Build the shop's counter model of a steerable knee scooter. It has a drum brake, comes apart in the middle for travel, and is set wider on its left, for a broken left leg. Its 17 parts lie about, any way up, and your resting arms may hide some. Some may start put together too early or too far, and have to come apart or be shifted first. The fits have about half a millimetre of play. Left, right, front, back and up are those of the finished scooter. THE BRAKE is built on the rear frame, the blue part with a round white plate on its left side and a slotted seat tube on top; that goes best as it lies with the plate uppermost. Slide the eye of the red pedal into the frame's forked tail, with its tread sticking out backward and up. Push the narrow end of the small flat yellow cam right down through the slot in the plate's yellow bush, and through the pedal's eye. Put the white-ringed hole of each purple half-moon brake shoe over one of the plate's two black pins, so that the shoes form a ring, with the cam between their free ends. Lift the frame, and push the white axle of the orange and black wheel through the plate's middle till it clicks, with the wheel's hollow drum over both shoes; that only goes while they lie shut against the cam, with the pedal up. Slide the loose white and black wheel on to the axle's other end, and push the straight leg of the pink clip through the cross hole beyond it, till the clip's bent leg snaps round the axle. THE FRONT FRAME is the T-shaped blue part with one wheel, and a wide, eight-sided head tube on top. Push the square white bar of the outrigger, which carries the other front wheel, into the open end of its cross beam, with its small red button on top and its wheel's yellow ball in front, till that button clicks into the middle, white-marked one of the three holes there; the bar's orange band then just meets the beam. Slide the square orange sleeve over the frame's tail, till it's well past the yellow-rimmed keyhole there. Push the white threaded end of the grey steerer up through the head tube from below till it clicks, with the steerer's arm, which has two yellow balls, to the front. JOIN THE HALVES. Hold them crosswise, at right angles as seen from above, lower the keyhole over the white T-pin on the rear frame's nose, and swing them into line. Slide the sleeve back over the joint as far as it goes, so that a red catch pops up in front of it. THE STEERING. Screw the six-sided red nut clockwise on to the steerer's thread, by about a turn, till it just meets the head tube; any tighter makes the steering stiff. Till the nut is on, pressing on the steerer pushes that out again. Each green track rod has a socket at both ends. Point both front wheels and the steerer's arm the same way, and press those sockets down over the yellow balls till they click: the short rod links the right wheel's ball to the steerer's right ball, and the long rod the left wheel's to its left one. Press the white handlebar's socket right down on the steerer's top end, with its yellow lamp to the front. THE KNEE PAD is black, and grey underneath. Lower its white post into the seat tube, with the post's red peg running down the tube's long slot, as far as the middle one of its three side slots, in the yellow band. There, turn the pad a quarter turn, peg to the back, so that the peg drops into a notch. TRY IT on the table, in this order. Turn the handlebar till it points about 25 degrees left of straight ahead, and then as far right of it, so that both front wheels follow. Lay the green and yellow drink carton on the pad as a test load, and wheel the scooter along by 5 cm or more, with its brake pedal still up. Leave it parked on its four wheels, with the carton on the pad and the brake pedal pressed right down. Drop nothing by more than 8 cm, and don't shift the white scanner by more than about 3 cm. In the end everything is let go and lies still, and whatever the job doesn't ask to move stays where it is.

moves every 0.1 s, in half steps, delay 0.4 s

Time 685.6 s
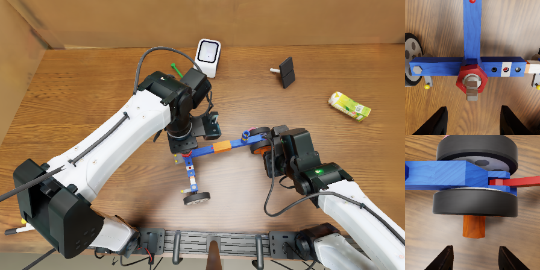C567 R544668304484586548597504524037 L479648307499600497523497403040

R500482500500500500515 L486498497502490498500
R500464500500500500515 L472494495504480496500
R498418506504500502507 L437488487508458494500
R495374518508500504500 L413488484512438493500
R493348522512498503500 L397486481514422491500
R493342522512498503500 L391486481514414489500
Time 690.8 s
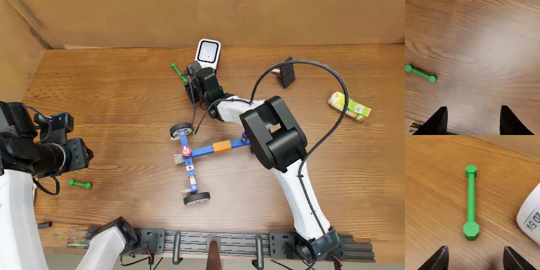C567 R479679384452549573583498556043 L417633295494594533597498524040

R491512512
R492516510
R496514506
R494512506
R494512508
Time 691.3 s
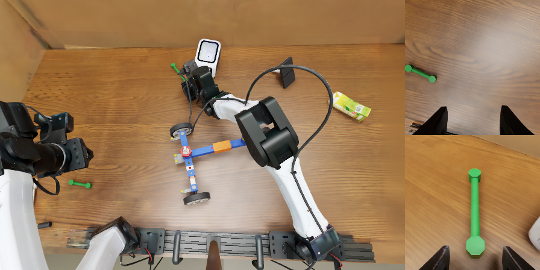C567 R476681387451549573582498557043 L417633295494594533597498524040

R496510504
R498508500
R500506498
R500506498
R500506498
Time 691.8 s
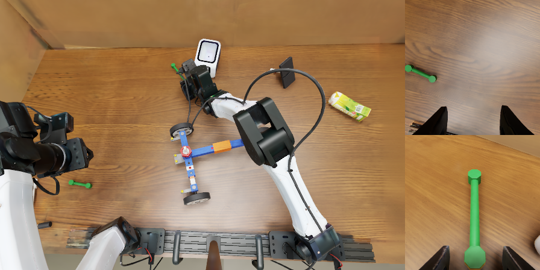C567 R475683389451549572582498557043 L417633295494594533597498524040

R500506498
R500506498
R500504498
hold
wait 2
R500502500500500498460
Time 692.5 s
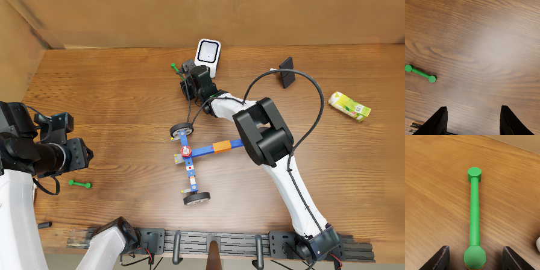C567 R475683389452550572582498557043 L417633294494594533597498524040

R500500500500500498460
R500500500500500500482
R500500500500500500484
R500500500500500500484
R500498500500500500484
hold
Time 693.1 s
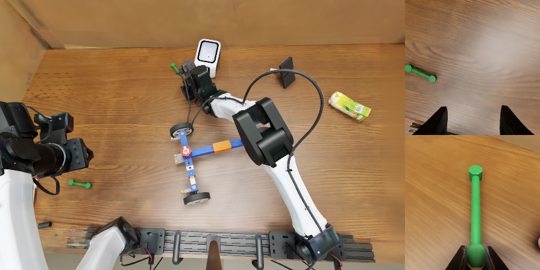C567 R474684389452550572582498557016 L417633294494594533597498524040

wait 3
R500484498
R500468494
R499434470506502498490
R497400448510502496490
R496372420516504491490
R494348412524506493490
R502338410528508493490
R510346409528510491490
R516362409527512489490
R520372407527514489490
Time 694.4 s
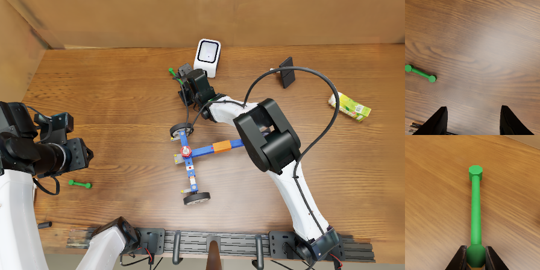C567 R472674376452552571581494559016 L417633294494594533597498524040

R521392397527514489490
R523408389529516489490
R522432377529516487490 L512498509500500494496
R526450371531518484490 L525496519497500486500
R530458374531520484490 L556486541496498468500
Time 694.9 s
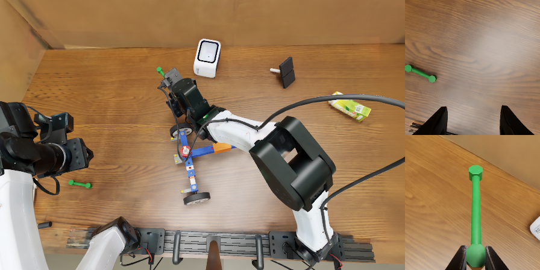C567 R469651355455544578580480557016 L417633294494594533597498524040

R534462380529522485490 L583472562498498452500
R538462412525522489490 L604460581501494440500
R541462440522520493490 L616458586499492432500
R543466476516520497490 L626456586499492428500
R542472496512518499490 L630454586496492424500
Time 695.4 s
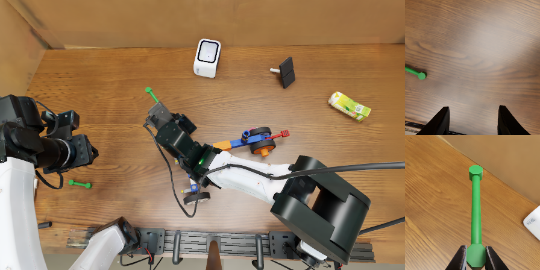C567 R465644325459535585577463552016 L423634299505596527597488523036

R536476502508514502490 L626460580497492428500
R532478500506510504490 L618466576497492434500
R528478499506508504490 L595478553498494450500
R526478499506506504490 L572484535498494466500
R518480499504506504490 L543482518501496478500
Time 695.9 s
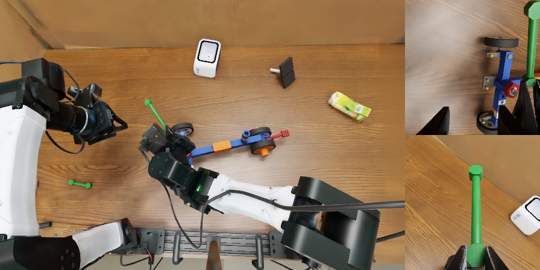C567 R467642318466530589578455545016 L444631316542588523584453528036

R512490499 L526488505497498484500
R508500500 L518492499497500488500
R504504500 L514494499498500492500
L514494499500502492500
L512496499500502494500
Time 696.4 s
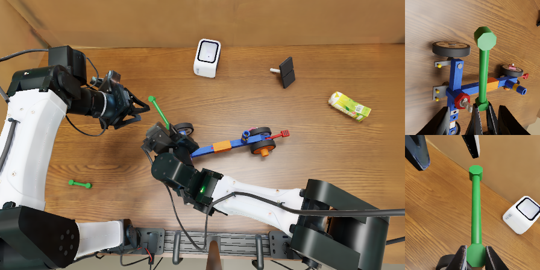C567 R470639318468527591580456541016 L456630323556579525573438530036

L510496500
L508498500
L504500500
hold
hold
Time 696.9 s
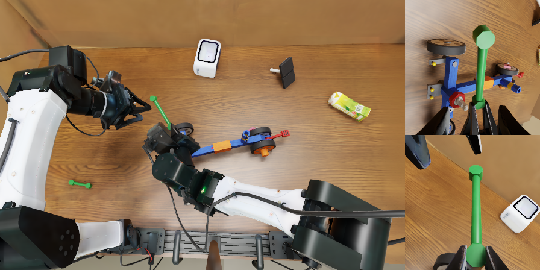C567 R471639318469527591580455541016 L457629323558577525571437531036

hold
L506508504
L514516507
L522526509500500498500
L524532507
L522530505
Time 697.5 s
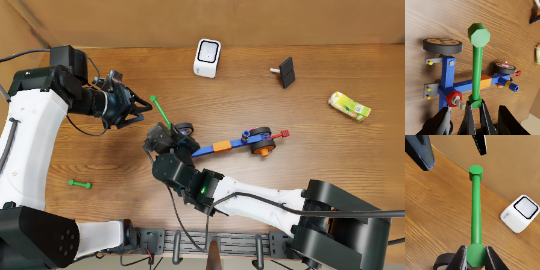C567 R471639318469527591580455541016 L458629323559577525571436530036

L516520501
L510516502
L508516504
L508516504
L506518504
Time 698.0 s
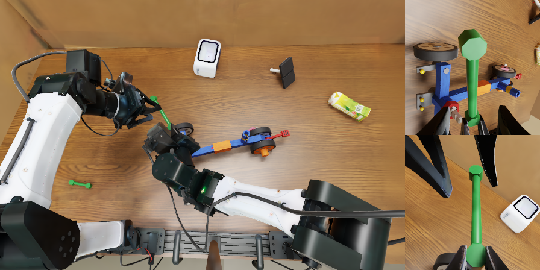C567 R471639318469527591580455541016 L463634325561575525570434528036

L504514504
L502516504
L502516504
L500514502
L496510500
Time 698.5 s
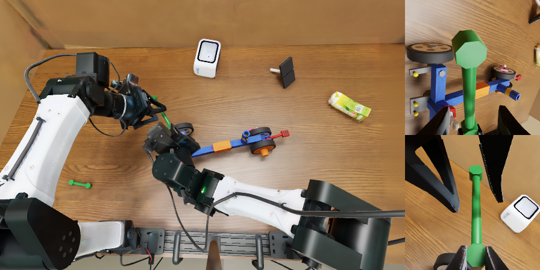C567 R471639318469527591580455541016 L466637326561575525569434529036

L494506500
L494504502
L494504502
L494504502
L494504502
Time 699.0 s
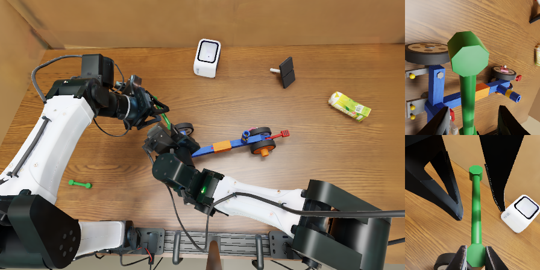C567 R470639318468527591580455541016 L467638327562575524569434529036

L496502500
hold
hold
hold
hold
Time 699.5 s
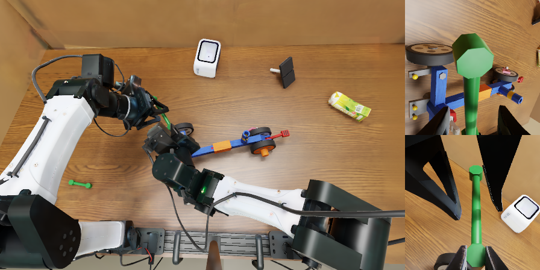C567 R470639318468527591580455541016 L466639327560576525570435530036

L500500500500500500464
L500500500500500500464
L500500500500500500488
L500500500500500500492
L500500500500500500492
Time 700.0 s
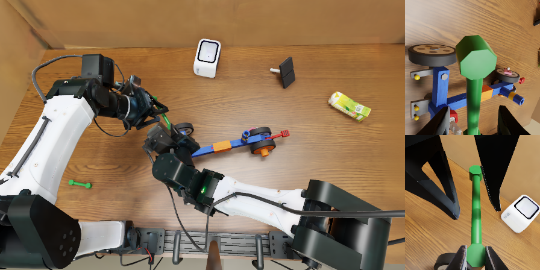C567 R470639318468527591580455541016 L466639327560576525570435530012

L500500500500500500492
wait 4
R500498500500500500514
R500500500500500500511
R500498500500500500508
hold
hold
hold
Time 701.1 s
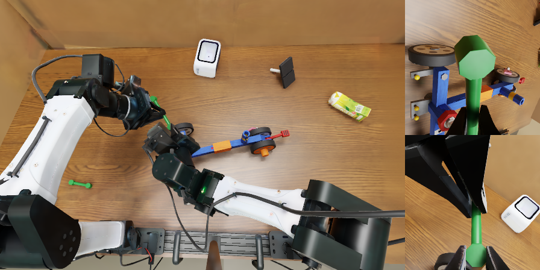C567 R470639318468527591580455541027 L466639327560576525570435530009

R500504500
R502510500498500498500
R505506488
R509502478
R512494467
R514496463
R518504467
R519508475
R517510479502504498500
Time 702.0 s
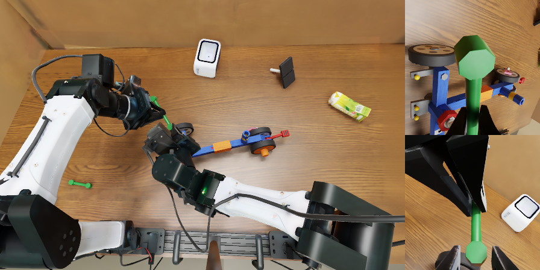C567 R471638316467528590579456542027 L466639327560576525570435530009

R517510481
R515512481
R515508481
R515506481
R515512487
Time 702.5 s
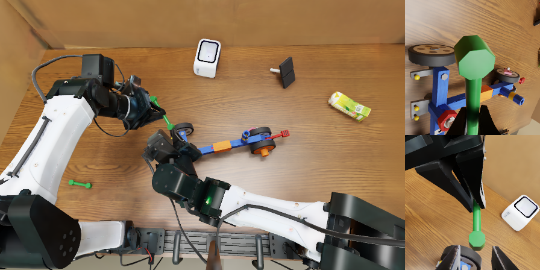C567 R472636311467527590579456542027 L466639327560576525570435530009

R514514493
R512518495500504494500
R512520495500504494500
R512518495
R510518496
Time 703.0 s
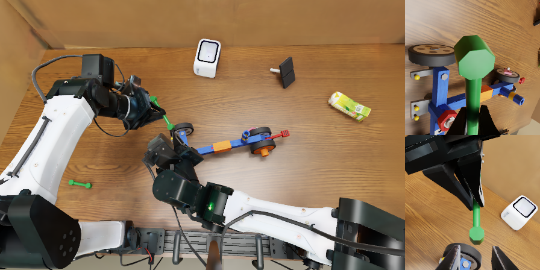C567 R472634308466526591580457542027 L466639327560576525570435530009

R508516496
R506510498
R504508500
R500506500
R500504500
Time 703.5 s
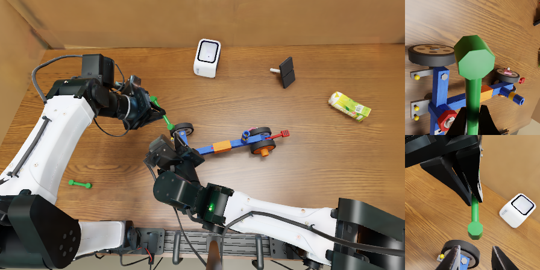C567 R473635308468526591580456541027 L466639327560576525570435530009

R500504500
R498504500
R498504500
hold
R498504500
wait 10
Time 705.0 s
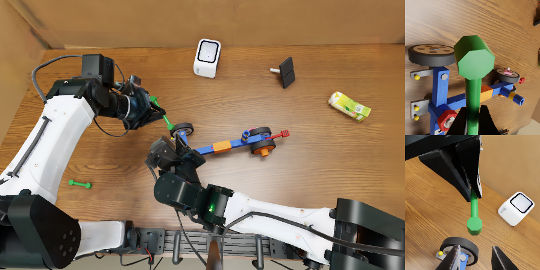C567 R474636308469527591580455540027 L466639327560576525570435530009

R516498497496502502500
R534498494492506504500
R560492491486512509500
R580476490485518517500
R586466492483522523500
R588468494483524527500 L502504492498502502492
R590474496481526527500 L503508484496504504492
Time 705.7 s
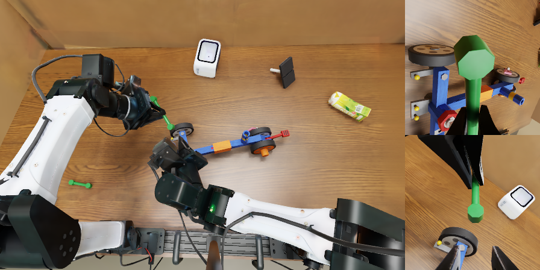C567 R478640306472533590578453541027 L466639327560576525570435530009

R592478496481526525500 L505512476494506506492
R564482499485520525500 L503512478494504506492
R564484497485520525500 L506518464492508510492
R574492494483520519500 L509524447489512515492
R586486492481524521500 L511530435487516519492
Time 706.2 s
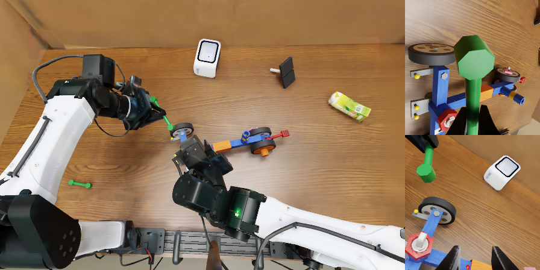C567 R497637303483544588585462536026 L467640325559577523571436531009

R562486495487518521500 L506518454495512516492
R560488495485518521500 L504518452495512518492
R570492493481518519500 L505522440491514520492
R582488490479522519500 L509530428487518523492
R556484493487516521500 L503520448493512518492
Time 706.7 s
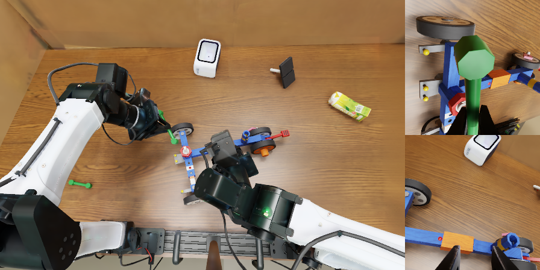C567 R511635301491553585592471527026 L469646316555583510577445532009

R552484493487516521500 L501522448491512518492
R564484491483516519500 L503524440489512521492
R578482488481520519500 L507532428485514523492
R550476494489514521500 L501522448491510518492
R546474494489512521500 L498524458493506516492
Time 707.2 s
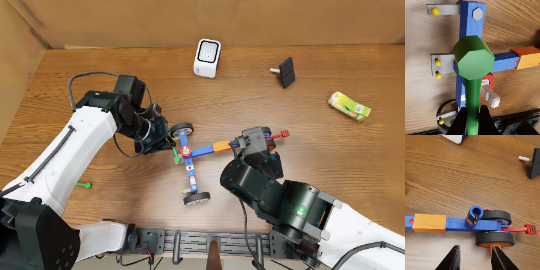C567 R526636299499563578596478519026 L472651305546589498586457529009

R556474493487512519500 L498528460493506516492
R570472491485514517500 L500536452491508516492
R544470494491506514500 L498526466495504512492
R542472492489504515500 L497522482498502508492
R552476491487506515500 L496518492500500506492
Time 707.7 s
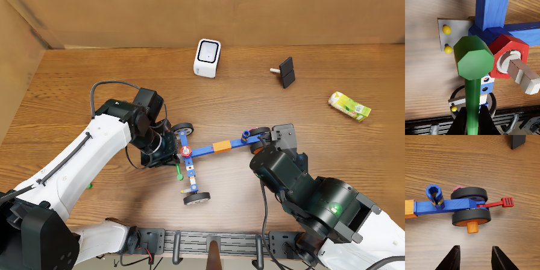C567 R543637297507573568599486505026 L474658293535592484592469524009

R566472491487508515500 L496520492498500506492
R540472494493500512500 L496518492498500506492
R540472494493498512500 L496512494
R550474494489500513500 L496508494
R566472493489504513500 L494506496
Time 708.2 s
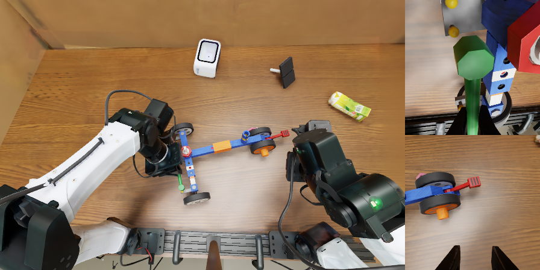C567 R559636294513582555599492490026 L474662289531593481594474522009

R540476500494496510500 L494506496
R534476500494494510500 L494506498
R534476500494496510500 L496506498
R540472504498498508500 L498504498
R532474504500496506500
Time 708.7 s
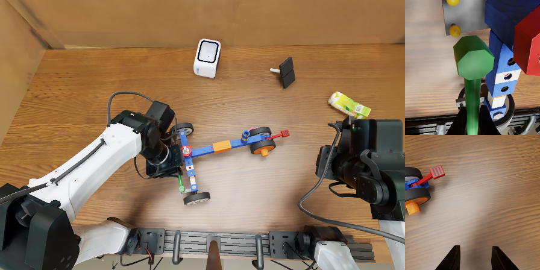C567 R573634291514589544597495478026 L474663288530593480594475522009

R526476505500496504500
R520474507504496502500
R518476507506496502500
R514478505504496502500
R514478505504496502500
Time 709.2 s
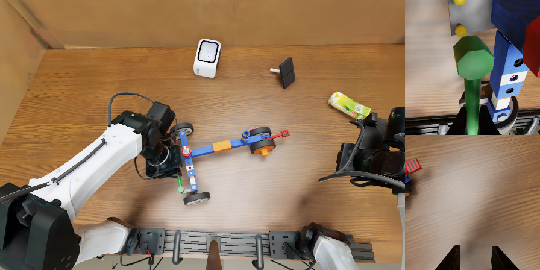C567 R581634290511593534596498474026 L474664288528594480595476522009

R514476507506498502500
R516476505506498502500
R514476505506498502500
R508478508506496502500
R502478510508496500500
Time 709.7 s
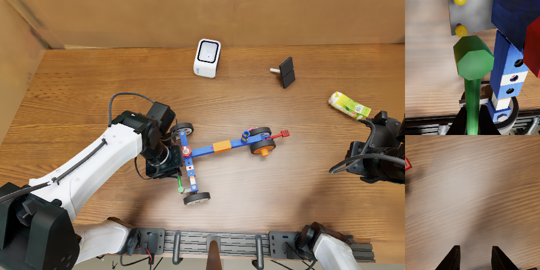C567 R585634289510595531596499472026 L474664288528594480595476522009

R500478510510496500500
R500478508510496500500
R500478508510496500500
R500478508510496500500
R498482506508498500500
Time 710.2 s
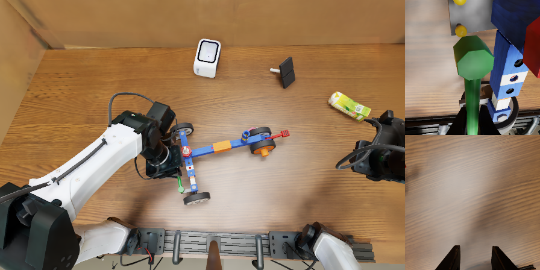C567 R587634289510595529596499472026 L474664288528594480595476522009

R498488504506498500500
R498492502
R500496500
hold
hold
hold
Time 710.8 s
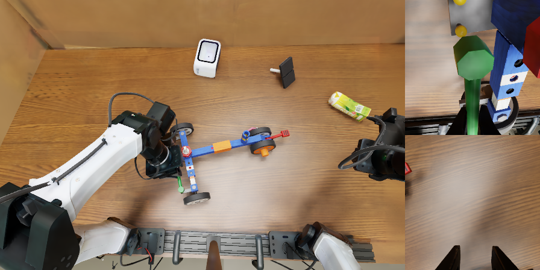C567 R587631290509594533596500473026 L474664288528594480595476522009

hold
L500500500500502498492
L500500502502502496492
L502502502502502492492
L502504502502502490492
L502506500502504492492
L500510500500502496492
L500508500
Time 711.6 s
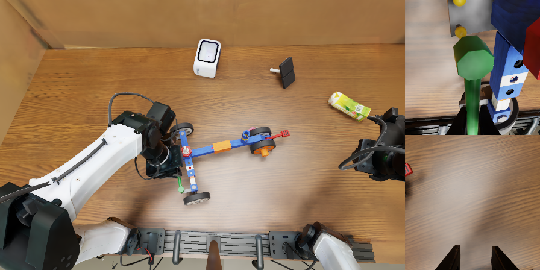C567 R587631290509594533596500473026 L474665288529594480595476522009

L498508500
L498510500500500502492
L498508500
L498508500
L496504502
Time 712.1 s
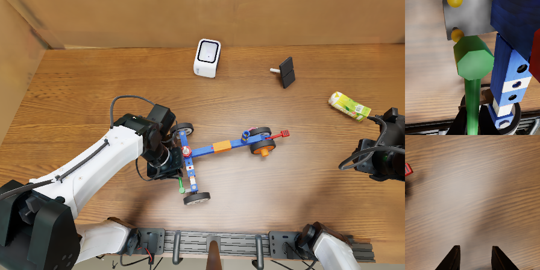C567 R587631290509594533596500473026 L474667288530593480594474520009

L496502502
L496502502
L496502502
L496502502
hold
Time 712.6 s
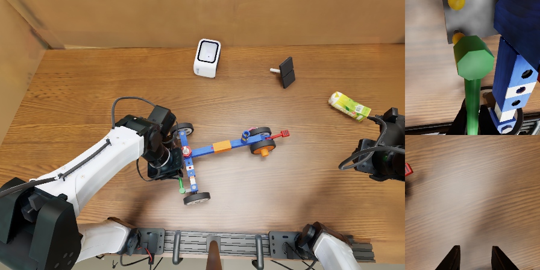C567 R587631290509594533596500473026 L474668288530593480594474520009

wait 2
L498502500
L496502498498500502492
L496504498
L496504498498500504492
L494502498
L494502498
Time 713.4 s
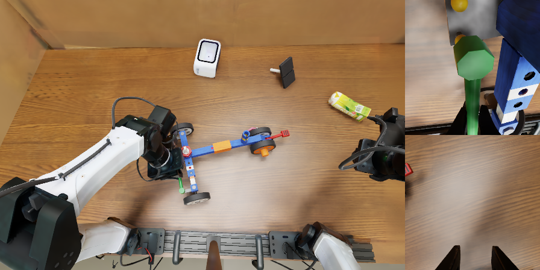C567 R587631290509594533596500473026 L474668288529594480595475520009

L496510498
L496516498
L498514498
L496514496
L496516496
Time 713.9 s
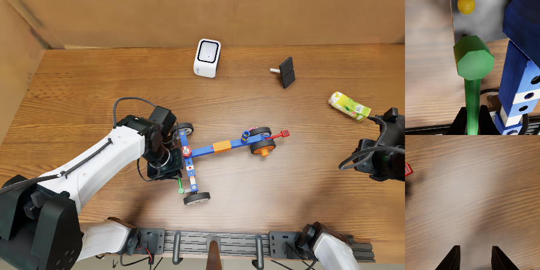C567 R587631290509594533596500473026 L473669287528594480595476520009

L496516496
L496510496
L496508498
L498504498
L500502498
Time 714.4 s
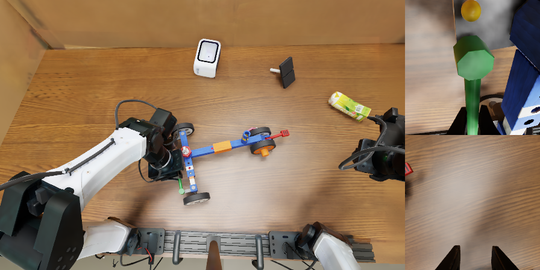C567 R587631290509594533596500473026 L473672288528594480595476520009

L500498500500498498492
L502496502
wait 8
L500498500500500500514
L500500500500500500509
L500500500500502500506
L500500500502504500500
L498490502
L494480504
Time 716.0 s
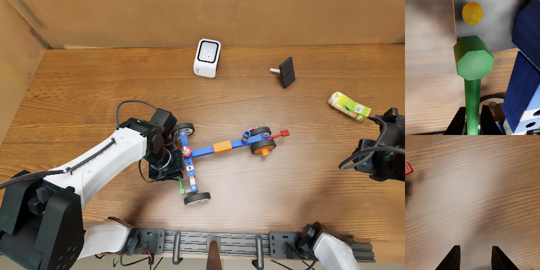C567 R587631290509594533596500473026 L474672288528594480595476521019

L490462510
L491446522506502498500
L493444528510502496500
L495450526512502495500
L499466518510504498500
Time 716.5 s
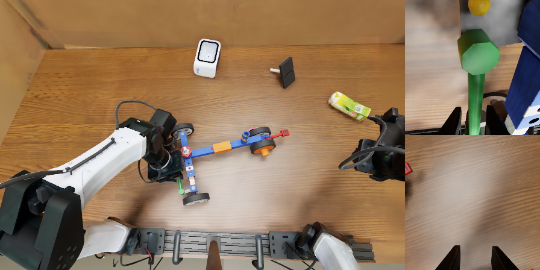C567 R587631290509594533596500473026 L472670286527593477595478522018

L503478516510504498500
L503484512508504498500
L503486512508504498500
L503486512508504498500
L503486512508504498500
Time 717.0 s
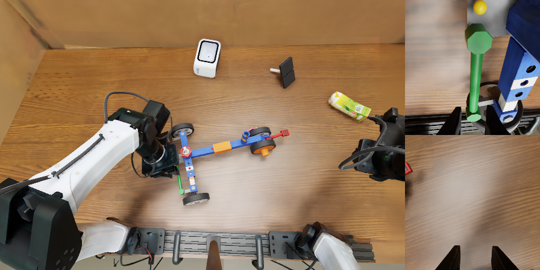C567 R587631290509594533596500473026 L471664288528593478595477523018

L500488510506504498500
L500492506
L500496502
hold
hold
hold
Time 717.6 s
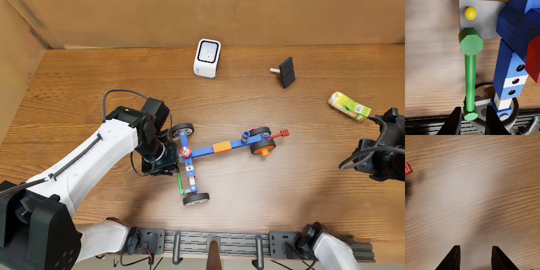C567 R587631290509594533596500473026 L471662290529594480595475521018

hold
L482502499500492502528
L464504500498486502528
L422508498494470506513
L389518489488460509500
L367526482486454509500
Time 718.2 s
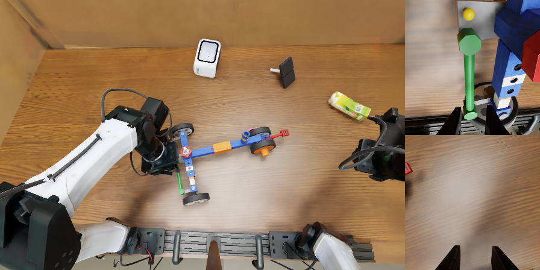C567 R587631290509594533596500473026 L471662290529594481594475521032

L363528479486454509500
L363526479486454509500
L365526479484454509500
L365528479482454509500
L363528483482456507500
